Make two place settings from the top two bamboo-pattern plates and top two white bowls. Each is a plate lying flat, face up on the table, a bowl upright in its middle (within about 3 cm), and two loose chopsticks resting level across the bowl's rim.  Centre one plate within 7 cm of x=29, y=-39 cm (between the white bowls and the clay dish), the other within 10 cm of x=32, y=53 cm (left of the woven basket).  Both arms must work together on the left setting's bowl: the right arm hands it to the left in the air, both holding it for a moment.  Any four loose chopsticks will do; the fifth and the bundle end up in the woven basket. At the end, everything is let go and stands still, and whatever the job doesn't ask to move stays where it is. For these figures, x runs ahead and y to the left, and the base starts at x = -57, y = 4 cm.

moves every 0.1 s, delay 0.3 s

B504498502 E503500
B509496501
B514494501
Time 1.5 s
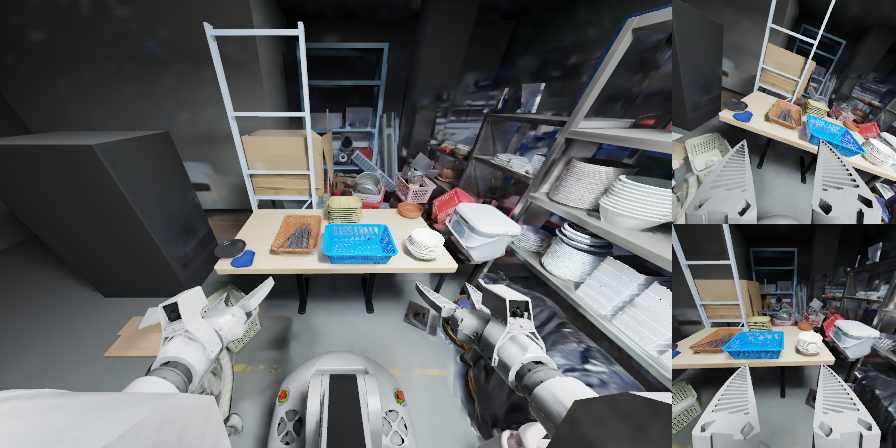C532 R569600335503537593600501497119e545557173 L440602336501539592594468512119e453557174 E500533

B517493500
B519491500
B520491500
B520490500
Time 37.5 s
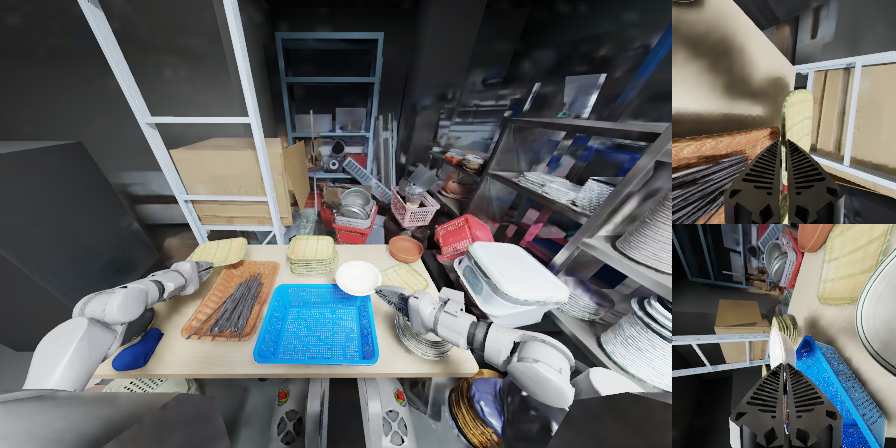C533 R530623345438536569524593473002e594587204 L378636382495553585488415552007e403587226 E500533

R485501516500499499498 L477501495499499500494
R477504517499498499498 L470502493499498499494
R473501520500497499498 L463501492
R485500516 L477501495
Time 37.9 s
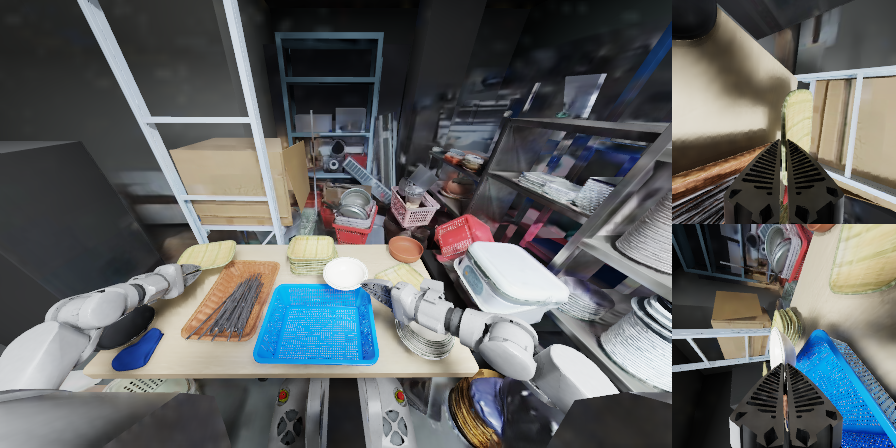C533 R520623350435536566525593473002e593592212 L367638379494554584487416553007e400584227 E500533

R484500517501499499498 L477504495500498500494
R476504518500498498498 L472509494
R472501521500498499498 L466511492499498499494
R472499523500498499498 L475516494
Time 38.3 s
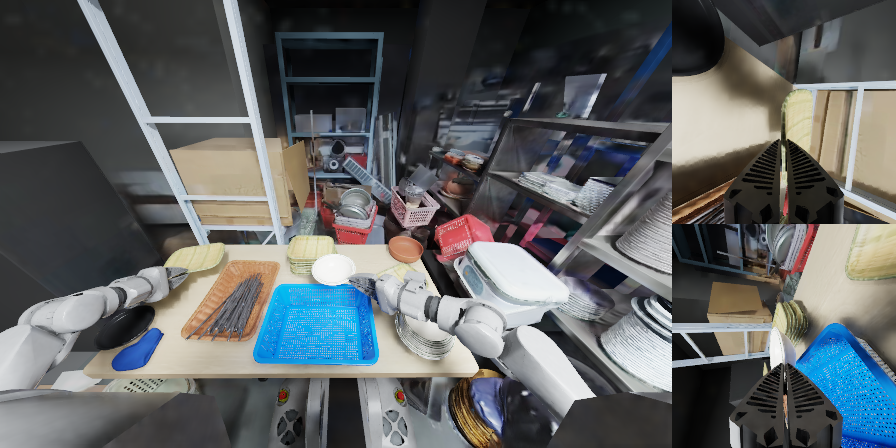C533 R511623356432537563526593474002e591596221 L355639377492555583486417554007e396580229 E500533

R471500523500497499498 L485520498
R472499524500497499498 L492525498500499500494
R471500523500498499498 L497526499
R470499523501497499498 L502527500
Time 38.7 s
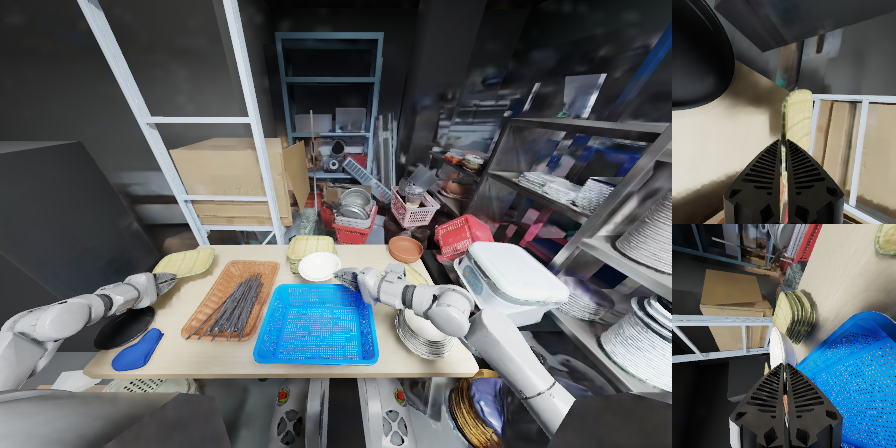C533 R498623362429538560528593475002e585601232 L345645374491556582484417554007e394578232 E500533

R470499523500497499498 L504527500
R470500522500497499498 L503523501
R469500520500497499498 L503520501
R469500520500497499498 L503518500
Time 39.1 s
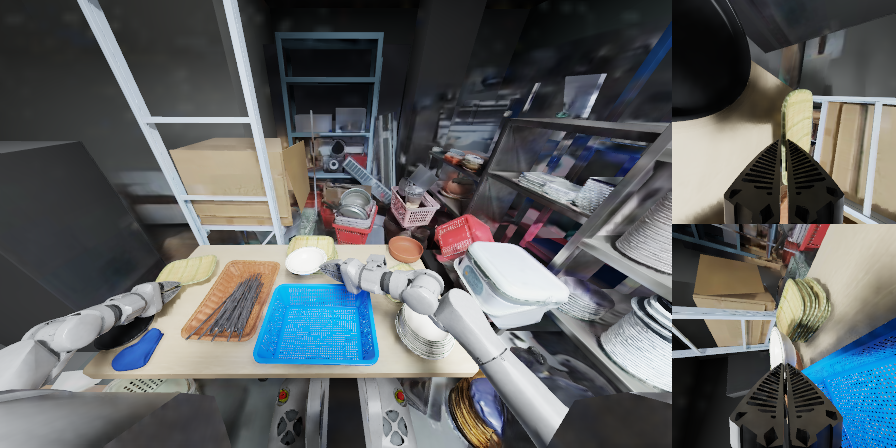C533 R487623369427538557529593476002e580604243 L344654374490556582484417554007e394579235 E500533

R468499520500496499498 L502513500
R468500520500496499498 L502509500
R468500520501496499498 L501507500
R480500512 L501505500
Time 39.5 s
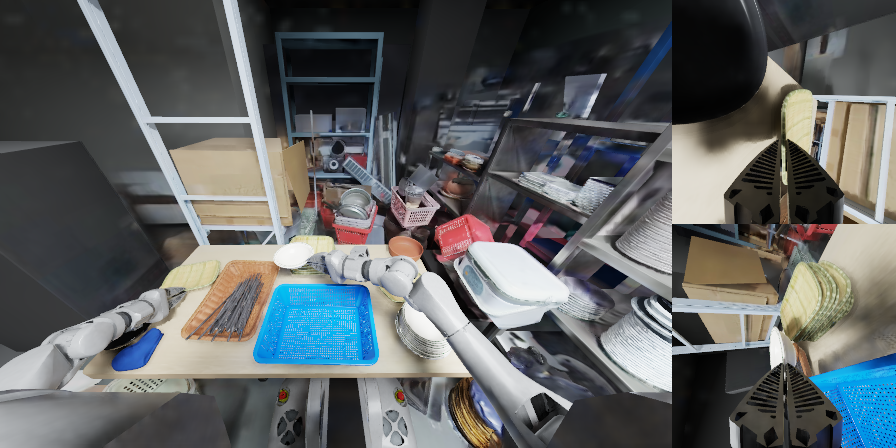C533 R475623377425539553531592477002e572604255 L345663375489556582484417554007e394580238 E500533

R493499505 L501502499
R499502501 L501500498499500500514
R499504499 L501498498499500500514
R499504499 L501491488500500499512
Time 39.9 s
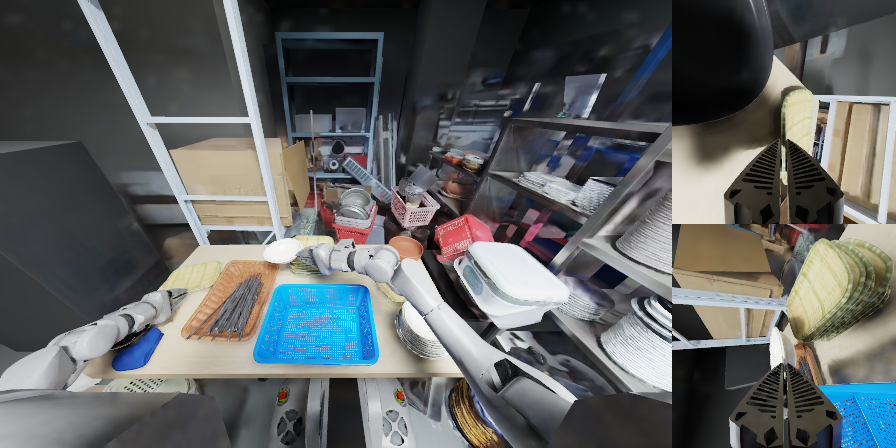C533 R464622383422538550532592479002e566602266 L345665375489555583484417553007e394580240 E500533

R499504499 L502485477
R499503499 L509480477500502500500
L514476483500503500500
L513476488501502500500
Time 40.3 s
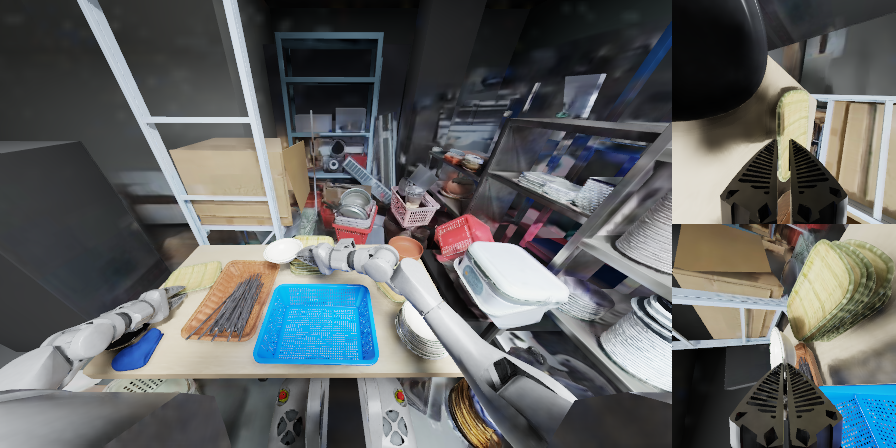C533 R464622384422539550532592479002e566602266 L345661373490555583484417553019e395580236 E500533

L513475491501502500500
L515473492501503500500
L516470493501504500500
L512481494
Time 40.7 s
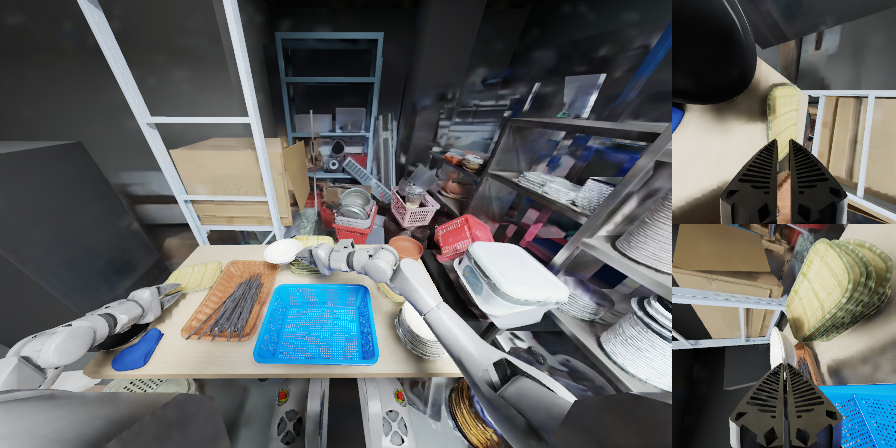C533 R463623383422539549533592479002e565602266 L350650368492553584487416552019e396579226 E500533

L517484495501503500500
L523480495502503500500
L526477494502504500500
L518486495
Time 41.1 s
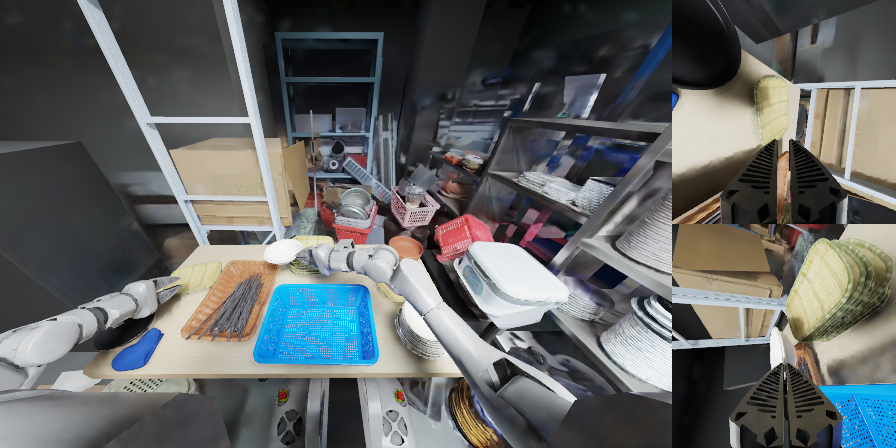C533 R463623383422539549533592479002e565602266 L356640367496552585490415551019e397578220 E500533

L521491495501502500500
L529491495502503500500
L533491495502503500500
L523496495
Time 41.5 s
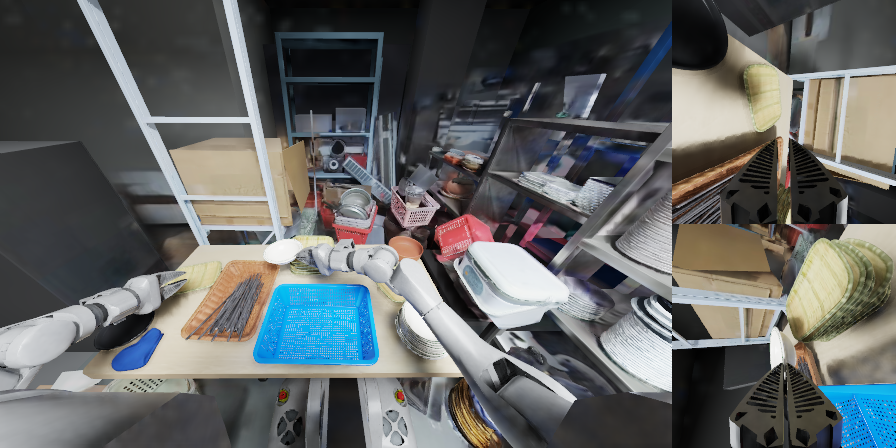C533 R463623383422539549533592479002e565602266 L365632366500549587493413549019e399578215 E500533

L525498496500502500500
L531498496501503501500
L536498496501504501500
L524499496
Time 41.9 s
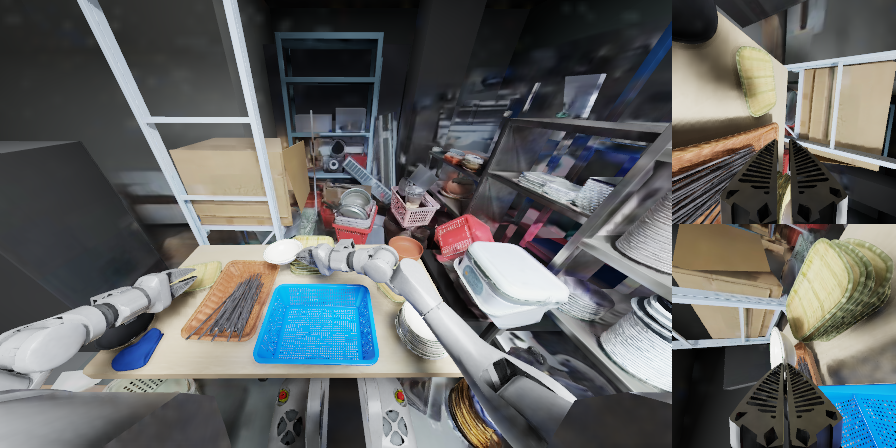C533 R463623383422539549533592479002e565602266 L377627366503546589495412546019e403579210 E500533

L524499496501502500505
L531499496501503500505
L536497496501503500500
L524498497501502500500e512505494
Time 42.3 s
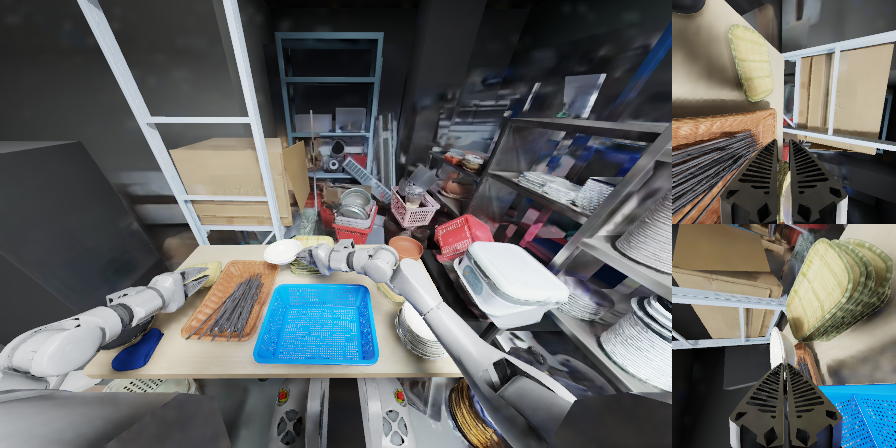C533 R463623383422539549533592479002e565602266 L389625365506545589498411545020e407581207 E500533

L524499497501502500500
L531498497501503500500
L537496497502504500500
L524498497
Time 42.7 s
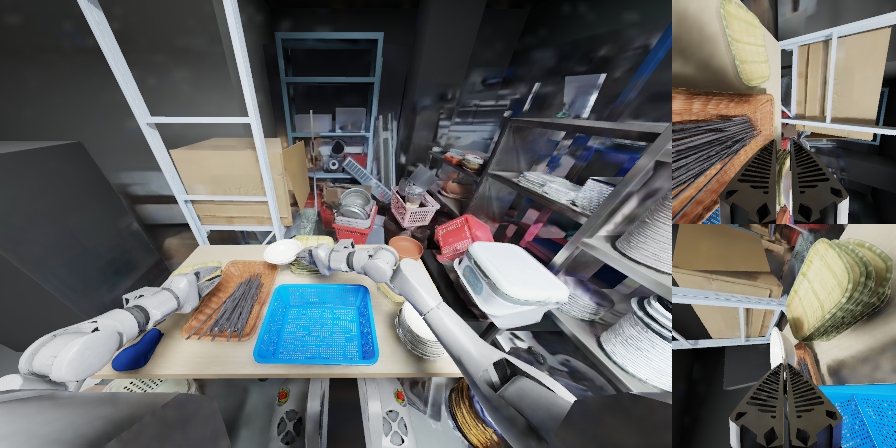C533 R463623383422539549533592479002e565602266 L399624364509543590500410543023e410582204 E500533

L524498497501502500500
L530497497501503500500
L535496496501503500500
L524498497501502500500
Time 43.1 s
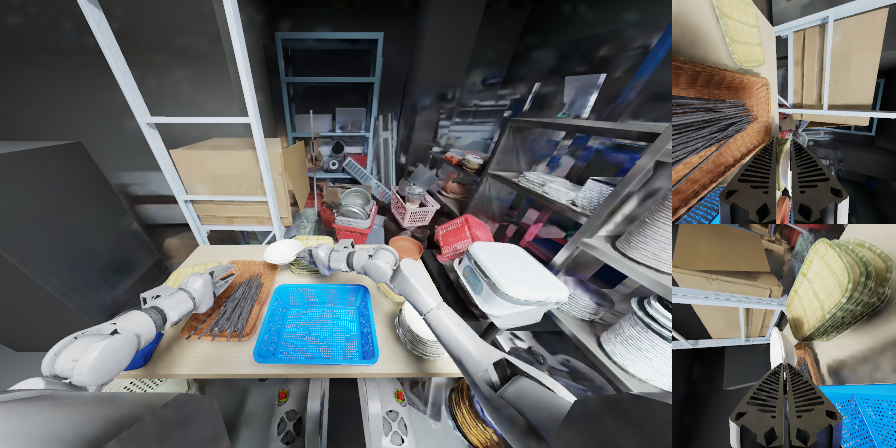C533 R463623383422539549533592479002e565602266 L413622364513540591503408540023e415584202 E500533

L524498498501502500505
L528498498501503501505
L528497498
L522499498501502500500
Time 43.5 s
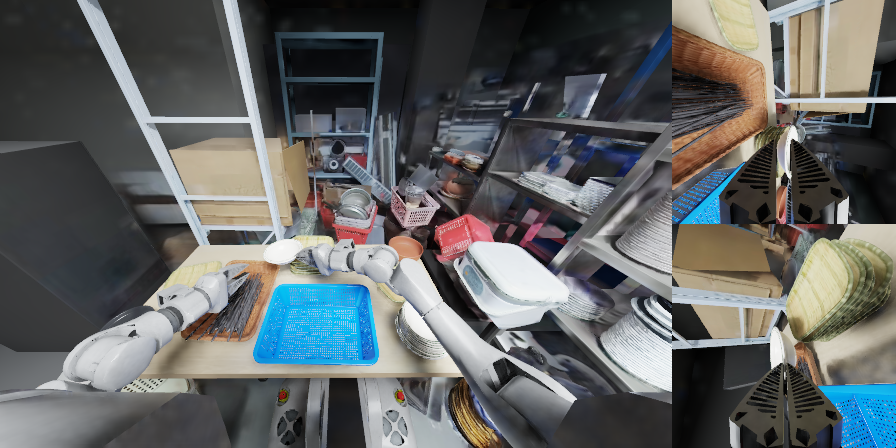C533 R463623383422539549533592479002e565602266 L425620364517538591505408538024e418585201 E500533

L514500498
L510503502
L510504505
L507503506500500500500
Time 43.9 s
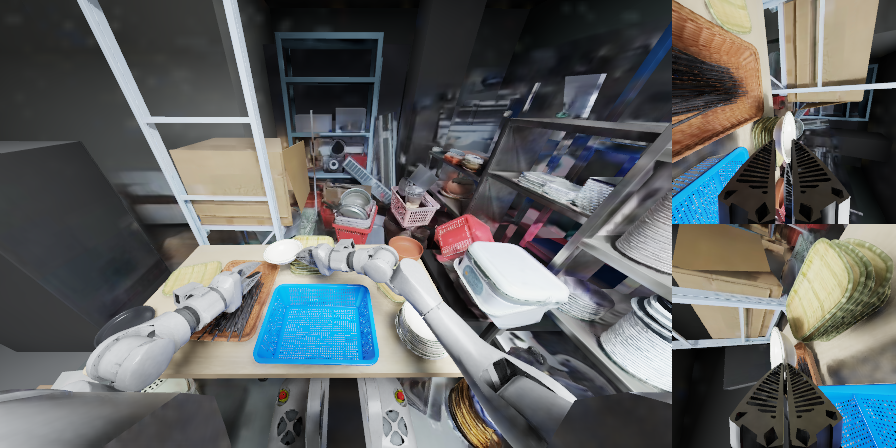C533 R463623383422539549533592479002e565602266 L435618363520536591507407536027e421586200 E500533

L505503505
L504504504
L503503503500501500500
L503504502
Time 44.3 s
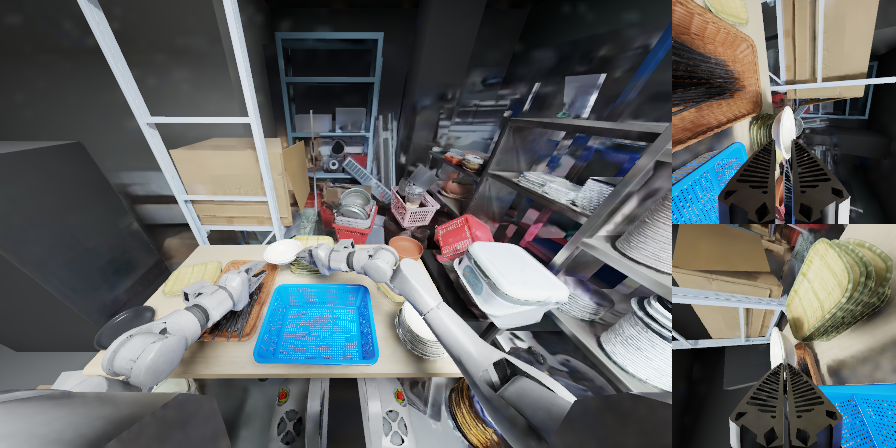C533 R463623383422539549533592479002e565602266 L440619365520536591507407535027e422587202 E500533

L504503502
L505503503
L502503502
L500504500
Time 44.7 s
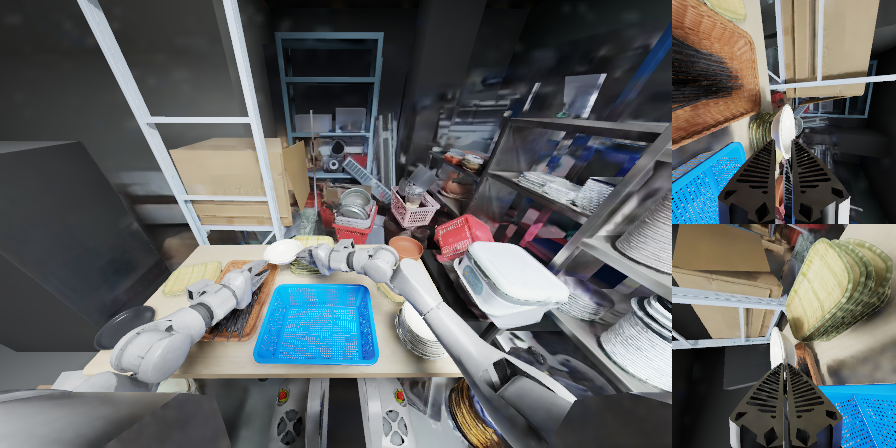C533 R463623383422539549533592479002e565602266 L441619367521536591508407535027e422588203 E500533

L499504499
L499504499
L499504499
L499504499
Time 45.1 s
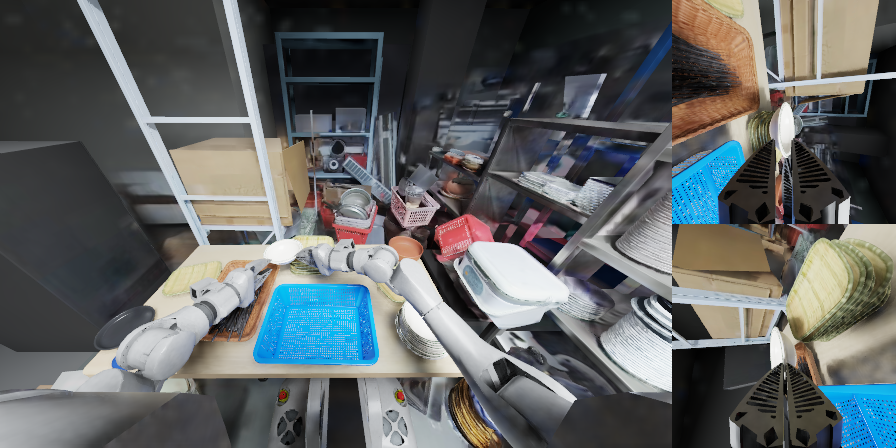C533 R463623383422539549533592479002e565602266 L442619368521535591508406534027e423589204 E500533

L499503499
hold
hold
hold
hold
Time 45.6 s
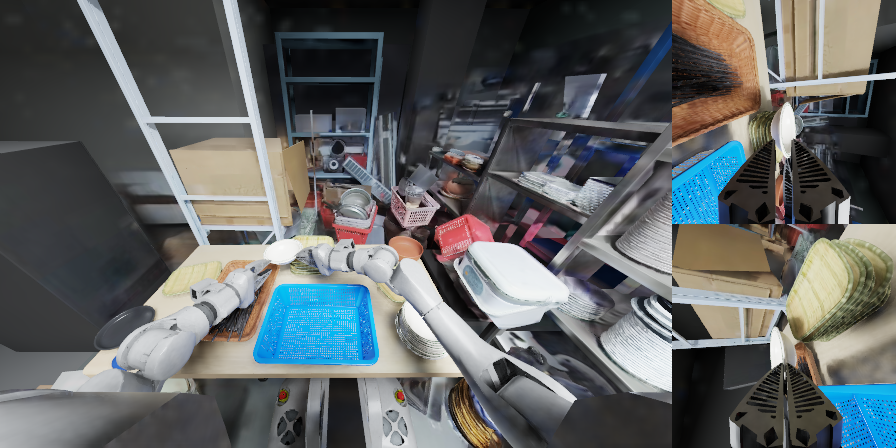C533 R463623383422539549533592479002e565602266 L442620368521536591508407535027e423589204 E500533

L501504506498500497500
L501507512496500494500
L501503511498500496500
L502501511500500498500
L503503510499500498500
L502502509
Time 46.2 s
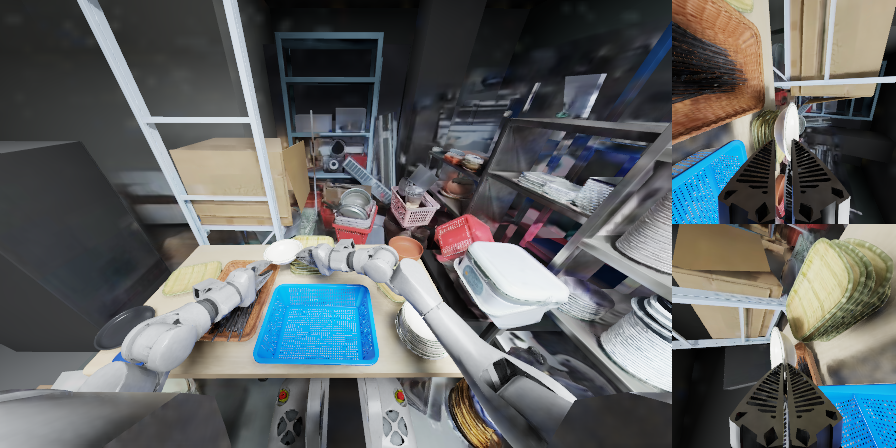C533 R463623383422539549533592479002e565602266 L442622369522538590504408538027e422590207 E500533

L502500507
L502500506
L502501506
L501501506
